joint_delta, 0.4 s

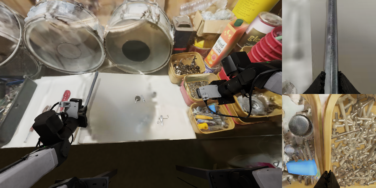R joints 7 95 72 -56 1 -88, 335 -271 113, 18 1 -98, 98 8 18, 2. L joints 16 79 14 31 20 15, 326 337 65, 85 -13 -52, -17 -99 -3, 14. Camera 102 81 593, 48 -4 -87, -5 -100 2

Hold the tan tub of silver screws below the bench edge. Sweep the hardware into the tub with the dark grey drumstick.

R500490569446502500498 L373320524271446453486
